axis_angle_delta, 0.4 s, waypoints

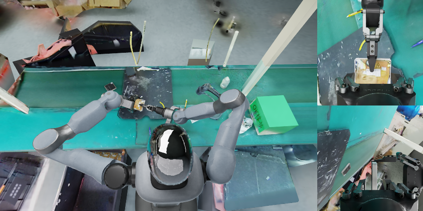R 493 141 199, 46 87 -17, -37 36 85, 38. L 501 161 194, 36 -40 -84, -80 33 -50, 80. Camera -97 29 1230, 49 -1 -87, -5 -100 -2

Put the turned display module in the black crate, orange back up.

right position: -2.8 -4.9 0.6; rotation: 0.30 0.77 -0.56 4.7; gripper: 4.0
left position: -0.3 6.2 -1.3; rotation: -0.40 0.06 0.91 7.9; gripper: 6.5
